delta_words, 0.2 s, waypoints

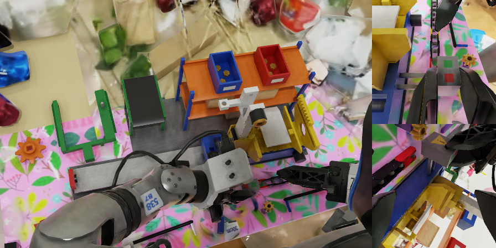R 233 646 240, -86 44 27, -50 -83 -24, 80. L 167 664 224, 85 49 18, 21 0 -98, 19. Camera 715, 9 89 45, 100 -10 0

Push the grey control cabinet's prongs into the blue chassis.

R right 0 tipaway 0 open 1 L down 1 away 4 tipaway 0 close 13
